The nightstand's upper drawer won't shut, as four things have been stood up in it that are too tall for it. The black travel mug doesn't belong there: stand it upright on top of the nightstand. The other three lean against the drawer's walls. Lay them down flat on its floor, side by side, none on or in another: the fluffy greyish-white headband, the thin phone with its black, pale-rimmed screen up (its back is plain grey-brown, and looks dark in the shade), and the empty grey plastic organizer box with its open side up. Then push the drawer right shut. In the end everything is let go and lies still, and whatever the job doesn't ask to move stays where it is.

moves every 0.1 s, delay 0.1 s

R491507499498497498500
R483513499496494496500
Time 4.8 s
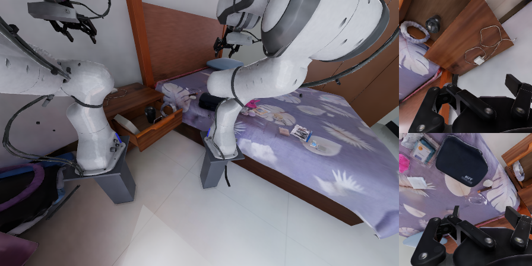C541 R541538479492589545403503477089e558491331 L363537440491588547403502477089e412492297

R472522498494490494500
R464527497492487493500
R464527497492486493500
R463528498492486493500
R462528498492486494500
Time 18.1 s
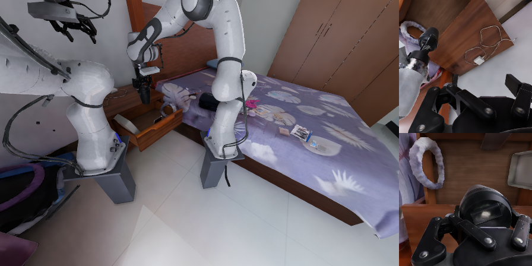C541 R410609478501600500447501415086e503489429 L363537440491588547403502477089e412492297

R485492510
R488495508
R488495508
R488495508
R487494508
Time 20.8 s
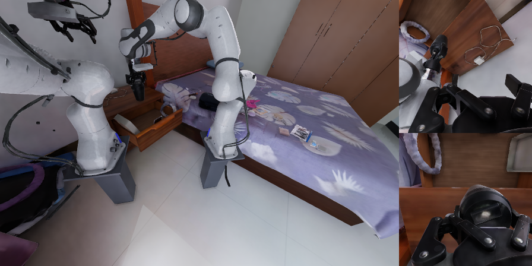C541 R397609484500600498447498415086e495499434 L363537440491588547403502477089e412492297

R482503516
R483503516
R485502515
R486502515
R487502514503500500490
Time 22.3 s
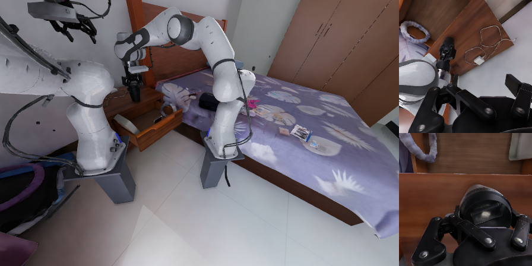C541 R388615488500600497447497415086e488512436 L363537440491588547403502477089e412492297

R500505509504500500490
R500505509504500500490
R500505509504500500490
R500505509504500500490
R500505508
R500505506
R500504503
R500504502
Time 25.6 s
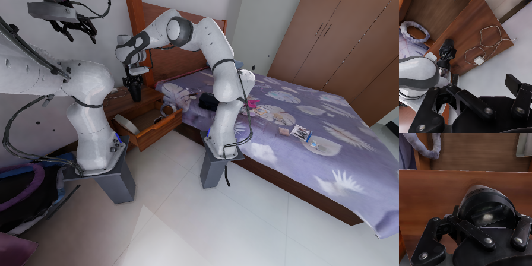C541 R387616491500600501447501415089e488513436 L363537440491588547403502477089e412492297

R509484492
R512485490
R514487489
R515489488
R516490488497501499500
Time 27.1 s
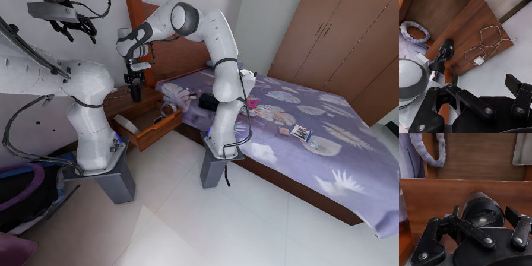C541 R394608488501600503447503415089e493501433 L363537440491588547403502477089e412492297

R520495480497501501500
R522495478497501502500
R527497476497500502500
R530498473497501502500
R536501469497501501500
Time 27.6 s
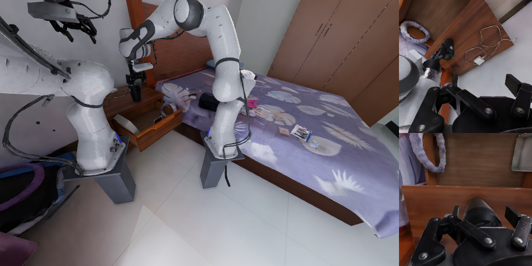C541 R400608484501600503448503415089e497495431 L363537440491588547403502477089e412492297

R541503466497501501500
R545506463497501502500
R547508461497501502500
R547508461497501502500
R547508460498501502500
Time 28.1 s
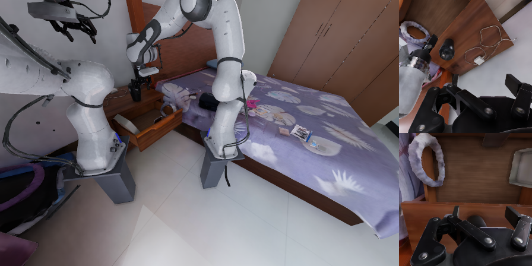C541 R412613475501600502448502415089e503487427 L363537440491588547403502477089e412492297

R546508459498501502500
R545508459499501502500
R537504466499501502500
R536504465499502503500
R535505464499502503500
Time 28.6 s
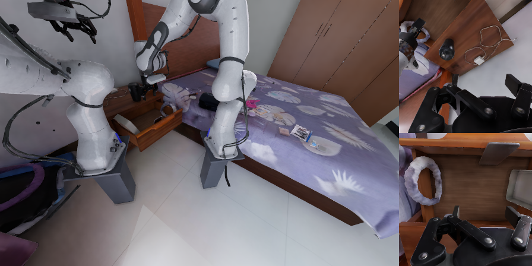C541 R425618464500600502448502414089e509481422 L363537440491588547403502477089e412492297

R538507461499502503500
R532505467499501503500
R531505466500501503500
R531506465500501503500
R533507461501502504500
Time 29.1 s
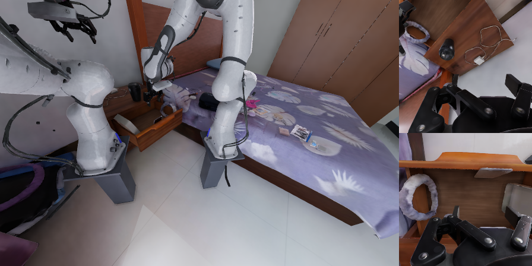C541 R435623453497600502448501415089e513477417 L363537440491588547403502477089e412492297

R527504468501501503500
R527505467502501503500
R526506466503500503500
R525506467503500503500
R526508467502500503500
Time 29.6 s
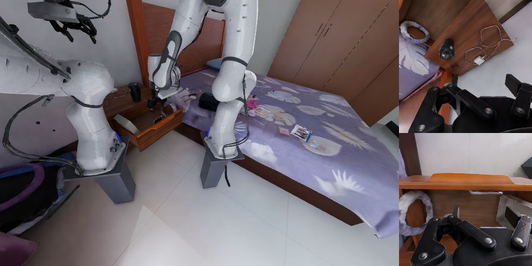C541 R444628441493600504447499415089e515475414 L363537440491588547403502477089e412492297

R526509469502501503500
R521513476502501502500
R516516482
R508519490
R503521495
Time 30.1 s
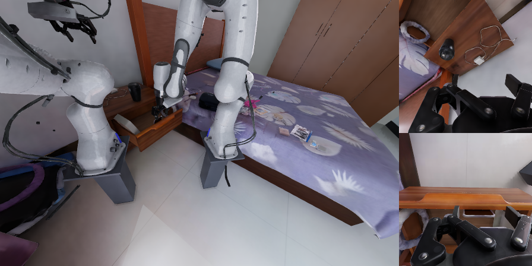C541 R451633432491599506447500415089e513475412 L363537440491588547403502477089e412492297

R499523498
R498522500
R496517501
R493513503
R491511504
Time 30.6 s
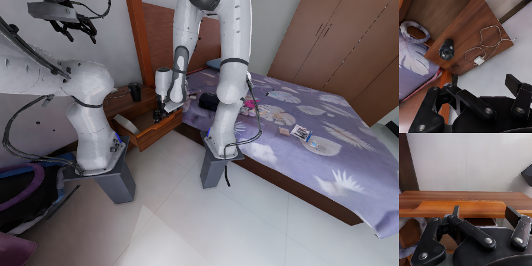C541 R452639432491599505446500416089e507478412 L363537440491588547403502477089e412492297

R489510505
R489510505
R490510504
R492508503
R494507502
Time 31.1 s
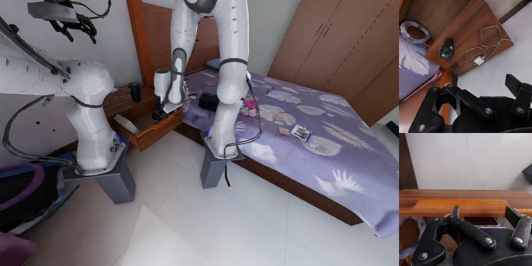C541 R450641433491599505446500416089e505480414 L363537440491588547403502477089e412492297

R495505501
R496504501
R496503501
R496503501
R497503501
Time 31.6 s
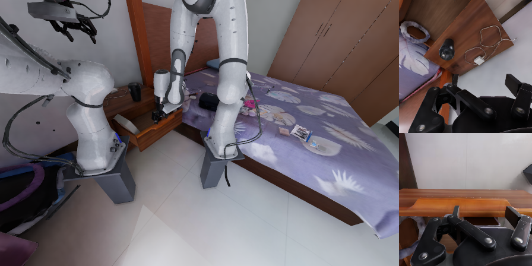C541 R449642433491599505446500416089e504481414 L363537440491588547403502477089e412492297

R498503500
R498502500
R498502500
R498501500
R498501500
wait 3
R499501501499500497500
R500502503497500495500
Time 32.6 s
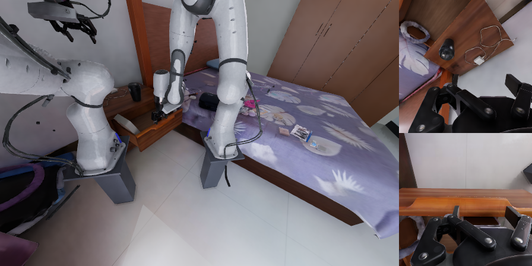C541 R448642433491599506447500415089e503481415 L363537440491588547403502477089e412492297

R501502503496500493500
R502501506495500492500
R503500506496499493500
R503500504497499495500
R504500501497499496500
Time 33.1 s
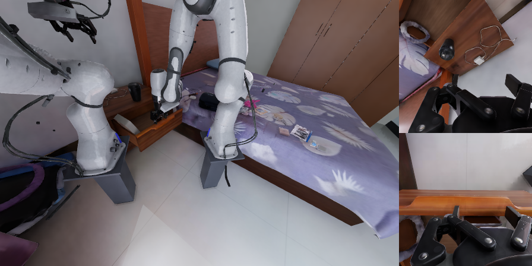C541 R448643435496600503446500416089e504482418 L363537440491588547403502477089e412492297

R504500499498499497500
R504500499498499497500
R505499500498499497500
R505499500498499497500
R505499500498500498500
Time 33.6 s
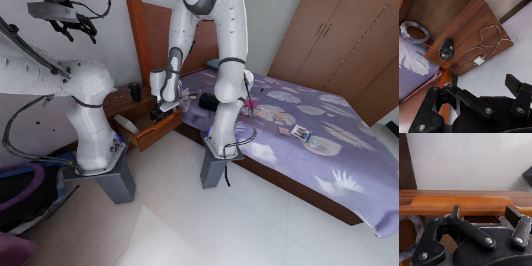C541 R448643434497600502447500415089e504482419 L363537440491588547403502477089e412492297

R504499500
R504499500
R504499500
R504499500
R504499500
R504499500
R503499500
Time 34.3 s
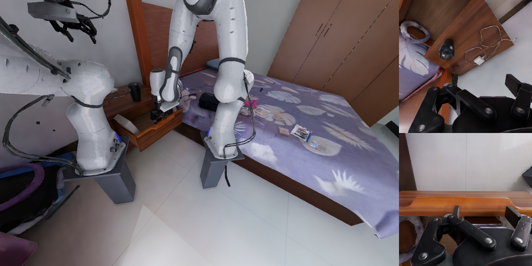C541 R448643434498600501446499416089e505482419 L363537440491588547403502477089e412492297

R502498500
R501498500
R500498501
R500498501
R500498501
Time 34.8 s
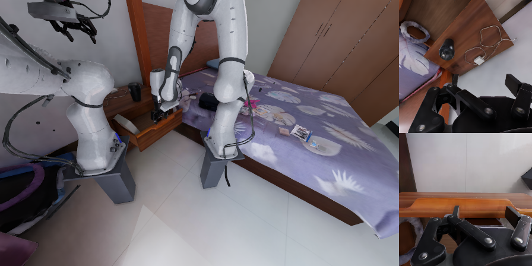C541 R448643434499600500447499415089e505482420 L363537440491588547403502477089e412492297

R500498501
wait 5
R499499501
R496500503
R494501504
R492503505
R491505505
R491507505
R493508503
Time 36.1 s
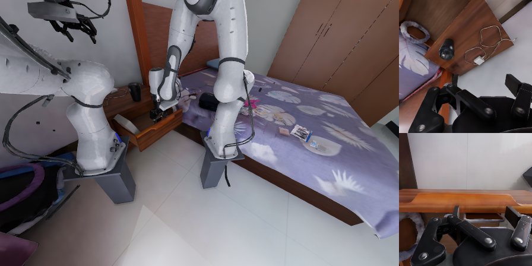C541 R446642436499600501446500416089e505482420 L363537440491588547403502477089e412492297

R492509502
R492510503
R493509502
R495509501
R497508499
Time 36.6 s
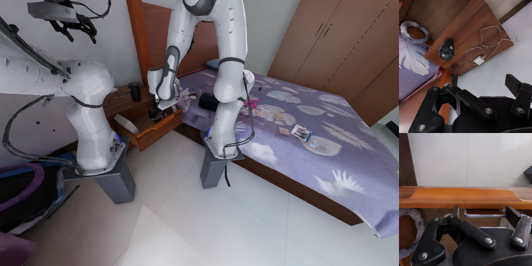C541 R444643438499600501446500416089e504483421 L363537440491588547403502477089e412492297

R498508499
R498507499
R498507499
R498507499
R498507499
R498507499
R498506499
R498505499
R499502499
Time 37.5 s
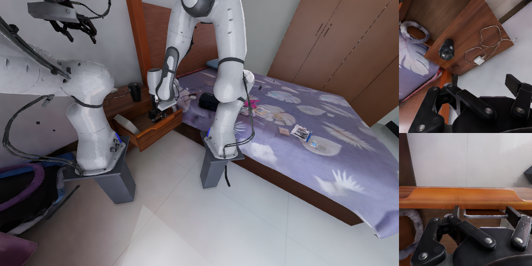C541 R444645438499600500447500416089e503484421 L363537440491588547403502477089e412492297

hold
hold
hold
R499499500500499500460
R499499500500499500460
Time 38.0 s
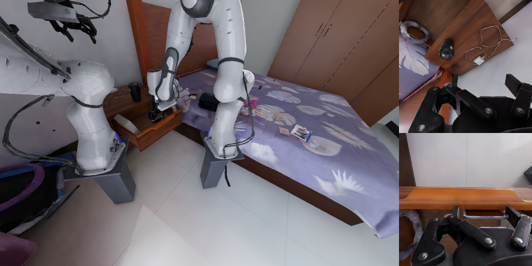C541 R444645438499600500447500415086e503485422 L363537440491588547403502477089e412492297

R499500500500500500460
R500500500500500500460
R500500500500500500460
R500500500500500500460
hold
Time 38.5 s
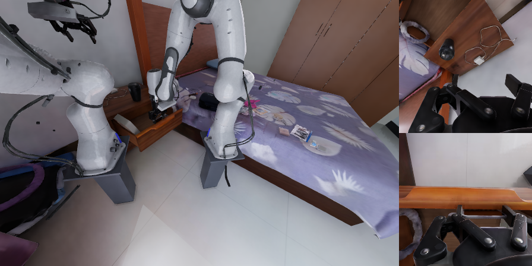C541 R444645437499600500447500415079e503485422 L363537440491588547403502477089e412492297

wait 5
R496497500500503501490
R492495501499506503490
R488493502498508504490
R485491502497510505490
R484489504496512505490
R484489504496513505490
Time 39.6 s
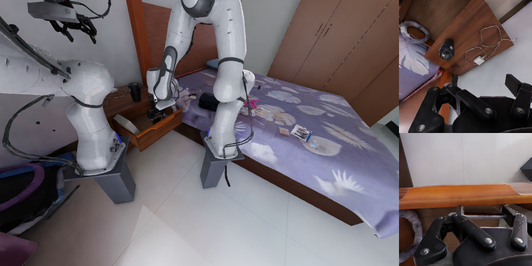C541 R440643437496600497440495420079e504485423 L363537440491588547403502477089e412492297

R485489505495514504490
R486490504494515504490
R488490504493516503490
R489491505492516502490
R490491505491516502490
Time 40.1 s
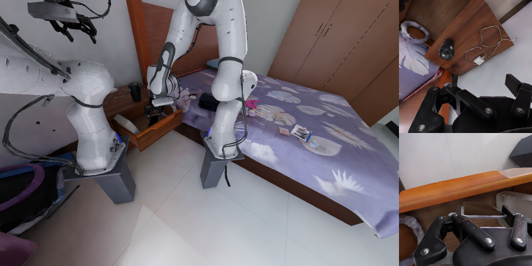C541 R436640439490599491427487433079e507485427 L363537440491588547403502477089e412492297

R491492505491517501490
R492493505490517501490
R493494505489517500490
R492494504488518500490
R492495505487519500490
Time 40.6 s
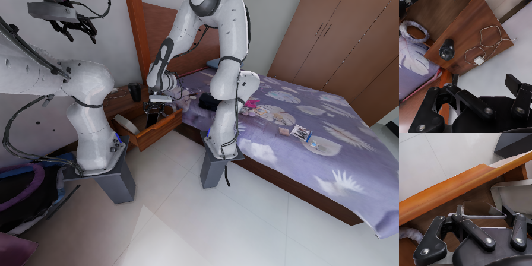C541 R433638440486597480415478452079e511486432 L363537440491588547403502477089e412492297

R491496505486521500490
R491497506485522499490
R492498506484522498490
R491499505483522498490
R492499504485520498490
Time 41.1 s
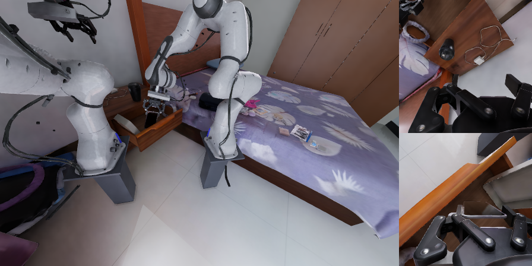C541 R431637442480592467406472479079e514489439 L363537440491588547403502477089e412492297

R492500504488517498490
R494500502492512498490
R496499501495507498490
R497498499497505498490
R498497500498503499490
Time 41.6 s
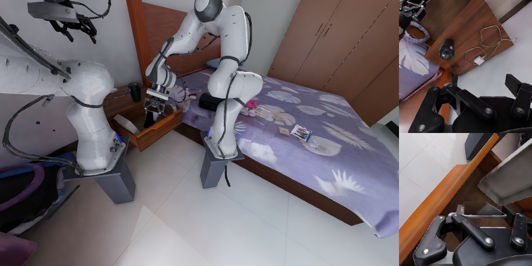C541 R430638443477589461404472493079e516492443 L363537440491588547403502477089e412492297

R499497500499503499490
R500497501499503499490
R501497501499503498490
R501497501499503498490
R501497501499503498490
R501497501
R501497501
R501498501
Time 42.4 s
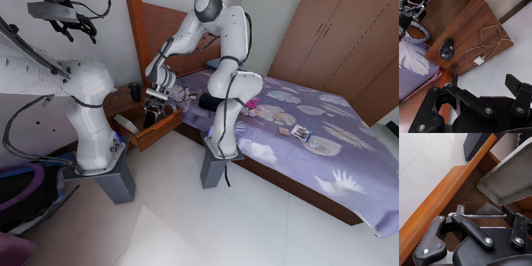C541 R429638442476589460404472495079e516492444 L363537440491588547403502477089e412492297

R501498501
R501498501
R501498501
R501498501
R501499501497504499490
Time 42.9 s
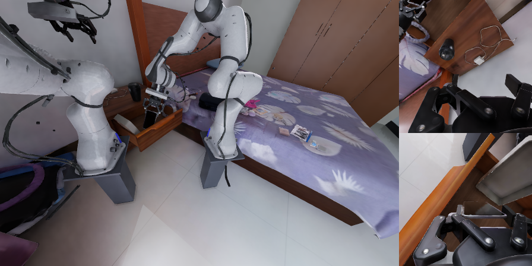C541 R429637442476588460404473497079e516492444 L363537440491588547403502477089e412492297

R500499500493508499490
R498500501488513498490
R496502501485517497490
R492505503483519497490
R489508503483520496490
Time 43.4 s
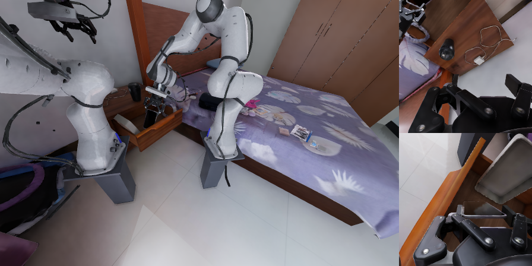C541 R429636443473584453404477515079e518494446 L363537440491588547403502477089e412492297

R487511503482520495490
R486513504482521495490
R485516505482520494490
R485519507482520493490
R487521506485516493490
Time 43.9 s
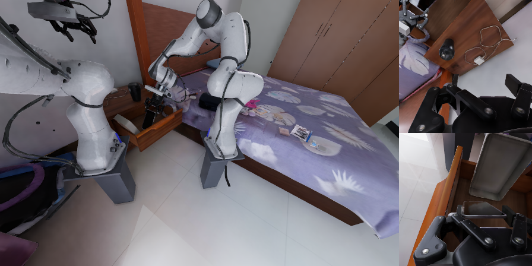C541 R425638445465575444410490542079e519500452 L363537440491588547403502477089e412492297

R488522505487513494490
R493526504492508496490
R497529504496505497490
R503532509502503496490
R507533514506501494490
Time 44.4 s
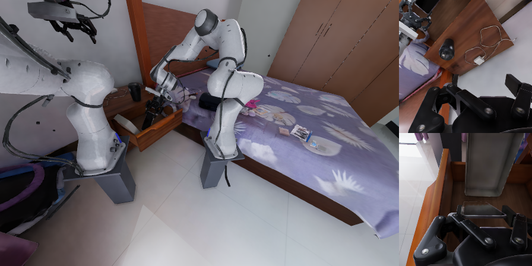C541 R424644447462570440415499553079e518507456 L363537440491588547403502477089e412492297

R510534519511501492490
R511535522514500491490
R513538522516500490490
R517542523518499488490
R518545521519499488490
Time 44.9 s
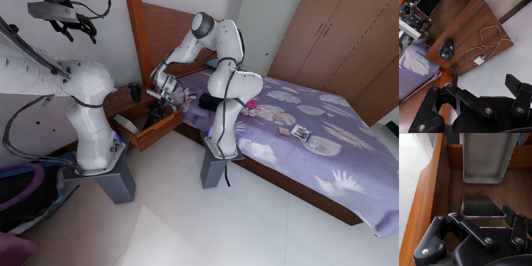C541 R427652454466578448416500554079e513509455 L363537440491588547403502477089e412492297

R518545519519499488490
R517545517518499488490
R516545515517498489490
R513537511514498491490
R511536509513498492490
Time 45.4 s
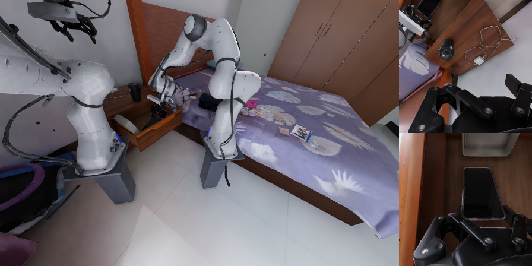C541 R431662461476589462416500554079e505511451 L363537440491588547403502477089e412492297

R510535508512498493490
R510535508511498493490
R509533507511499494490
R509531506510499494490
R508529505509498495490
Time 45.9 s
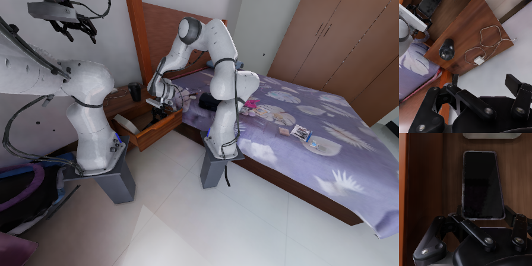C541 R432668462481593469416501555079e500513448 L363537440491588547403502477089e412492297

R507527505509498495490
R507526505509498496490
R507526505509498496490
R507522505507498497490
R506519504506498497490
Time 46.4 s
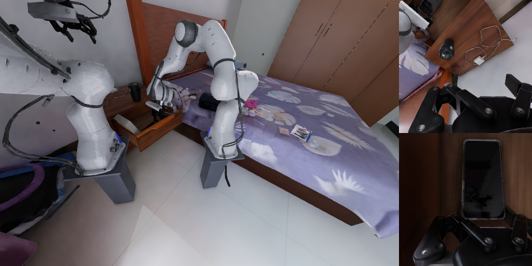C541 R433673463484595474416501555079e496515447 L363537440491588547403502477089e412492297

R506516504505498498490
R506515504505498498490
R505514504505498498490
R505514504505498498490
R505514504505498498490
R506514503505498498490
R506514503505498498490
R505513503504498498490
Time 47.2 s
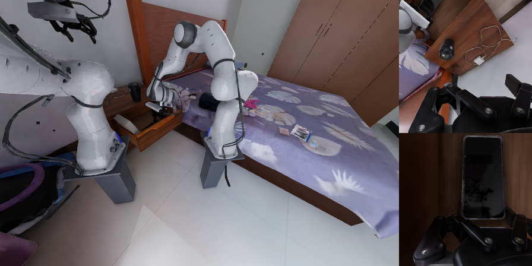C541 R433674464485596475416501554079e495516446 L363537440491588547403502477089e412492297

R505511502504498498490
R505510502503498499490
R505510502503498499490
R505510502503499499490
R505510502503499499490
R505510502503499499490
R505509502503499499490
R505509502503499499490
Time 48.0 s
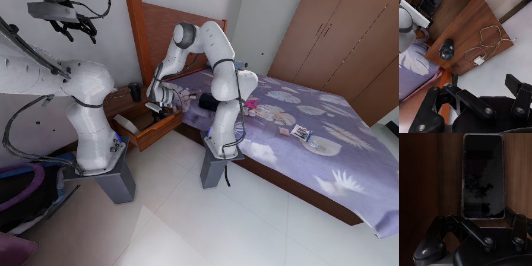C541 R433674464485596476416501554079e495516446 L363537440491588547403502477089e412492297

R505509501503499499490
R505507501503498499490
R505506501502498499490
R505506501
R504505501
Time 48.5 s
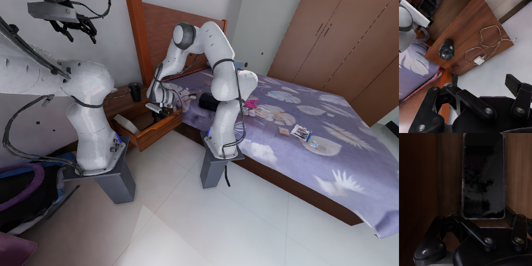C541 R433675464485596476416500554079e494517446 L363537440491588547403502477089e412492297

R504505501
R504505501
R504505501
R504505501
R504505501
R502504500
R501502500
hold
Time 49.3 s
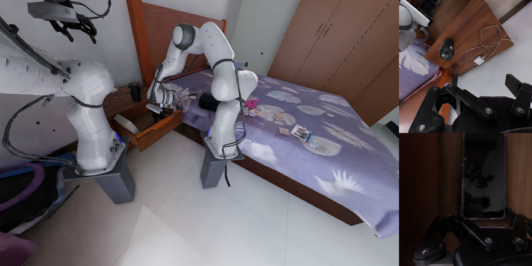C541 R434677464486596477415500553079e494518446 L363537440491588547403502477089e412492297

hold
hold
R500500500501500500514
R500500500501500500510
R500500500500500500510
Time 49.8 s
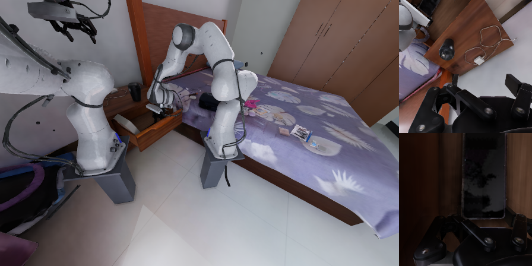C541 R434677464486597478415500553085e494518446 L363537440491588547403502477089e412492297

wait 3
R499498500
R499498500
R499498500
R499498500
R499498500
R499498500
R499498499
R499492499
R498486499
R492478495498501502500
R486471491497501503500
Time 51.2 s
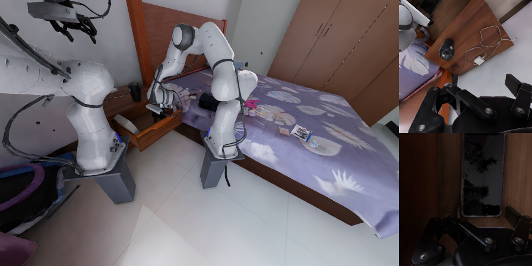C541 R433676465486597478415500553089e494517445 L363537440491588547403502477089e412492297

R478467483494502504500
R474465476491502505500
R480471477491502504500
R483470472489502505483
R485468467488502506483
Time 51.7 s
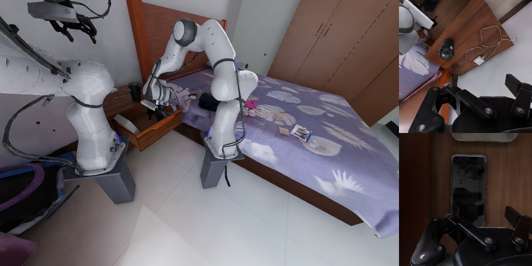C541 R423668460480595474416497554086e495513445 L363537440491588547403502477089e412492297

R488466462488502507477
R493465461488501507487
R499466461489500507483
R503466463490500506490
R506467464491500506485
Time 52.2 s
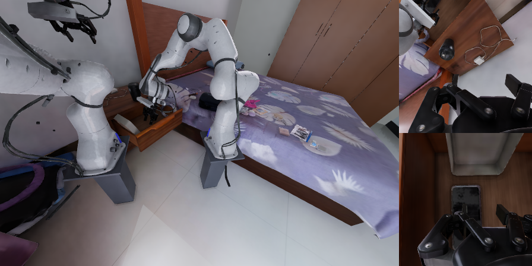C541 R417659447472589464418497557054e500510447 L363537440491588547403502477089e412492297

R507467465492500506493
R507468465492500506487
R507468466493500506493
R506468466493500506492
R506468466494500506500
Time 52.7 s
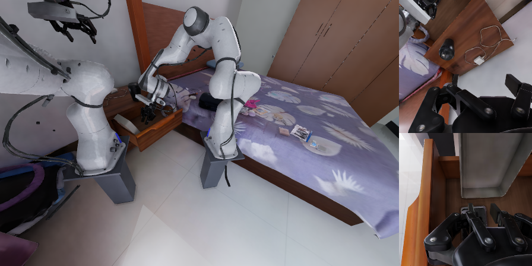C541 R416650435466583455419498558039e505506448 L363537440491588547403502477089e412492297

R505467465494501506500
R505467464494501506500
R505468466494501506500
R505470468495501506500
R506474474496501505500
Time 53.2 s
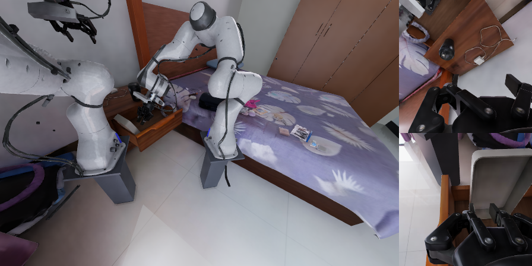C541 R414640421460575448420498560037e511503450 L363537440491588547403502477089e412492297

R506478478497500505500
R507484487498500503500
R506489494
R506493499
R505494500
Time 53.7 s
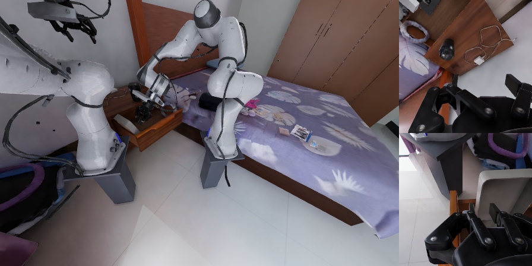C541 R414636416458572445420498560037e514502451 L363537440491588547403502477089e412492297

R505494500
R505494500
R505494500
R505494501
R504495501
R502496501
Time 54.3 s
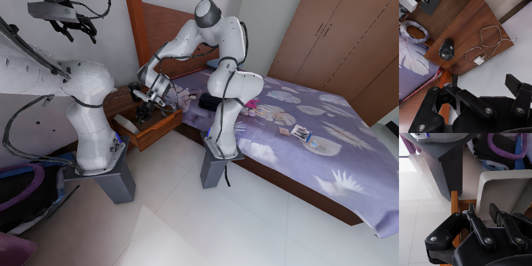C541 R415635416456572445420497560037e515502451 L363537440491588547403502477089e412492297

R501498501
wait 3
R496504497
R492509493
R489514489
R486518486
R486518488
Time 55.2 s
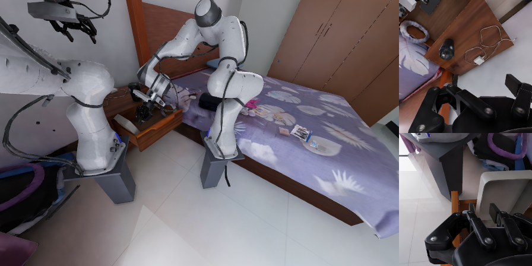C541 R415636414457572446420497560037e514502451 L363537440491588547403502477089e412492297

R485519490
R485519492
R485519494
R485519494
R486518494
